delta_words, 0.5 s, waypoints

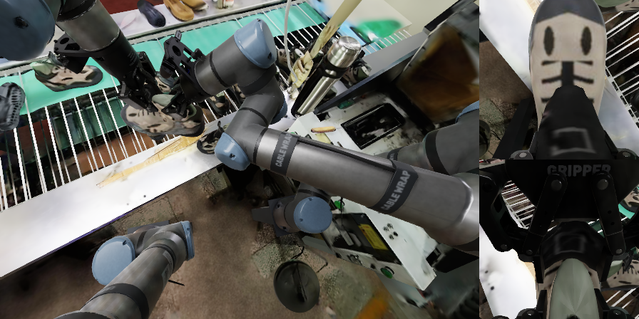R -171 396 300, -74 67 5, 6 0 100, 46. L -201 387 304, 20 98 -1, 6 0 100, 57. Camera 757, 9 94 32, 99 -10 0

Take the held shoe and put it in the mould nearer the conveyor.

R right 28 up 4 away 3 tipnear 1 cw 11 close 40 L left 21 up 34 away 2 cw 1 open 9
